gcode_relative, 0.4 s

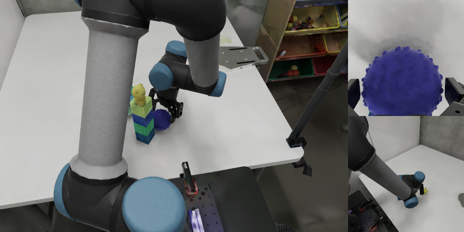R 479 -81 59, -14 23 -96, -73 -68 -5, 85. Camera -199 4 864, 63 -12 -76, -19 -98 0

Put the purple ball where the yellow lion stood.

G91 G1 X-0.2 Y-0.7 Z1.9 A0.2 B0.1 C0.2 S77.3
